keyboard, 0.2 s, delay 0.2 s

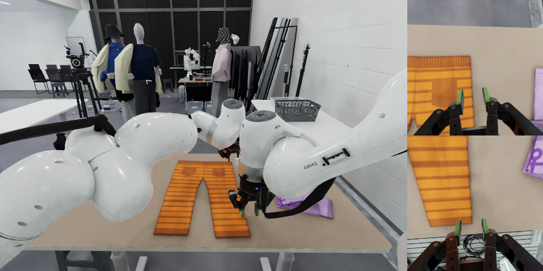R 144 485 490, 3 99 14, 100 -3 3, 37. L 137 482 823, 12 89 44, 99 -13 -1, 36. Camera 563, 0 40 92, 100 1 0

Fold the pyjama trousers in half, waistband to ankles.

R> a1 f19 x1 L> d1 f21 x1
